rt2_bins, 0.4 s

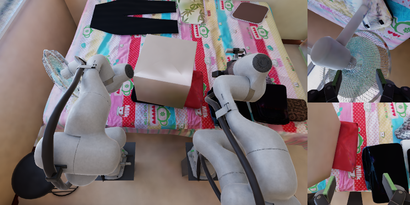R 351 -352 390, 48 -2 -88, 0 -100 2, 91. L 392 405 298, 28 76 -58, -87 -5 -48, 70. Camera -195 35 1133, 45 -1 -89, 0 -100 1

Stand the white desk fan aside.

0 128 128 128 128 128 128 0 136 133 109 154 158 90 59
